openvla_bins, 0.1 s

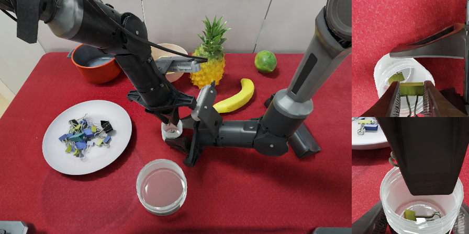R -4 39 507, -84 1 55, 35 -75 56, 51. L -11 4 473, 34 58 74, 86 14 -50, 18. Camera 458, -1 -59 -81

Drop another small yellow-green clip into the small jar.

128 128 128 128 128 128 120 128 128 128 128 128 128 30
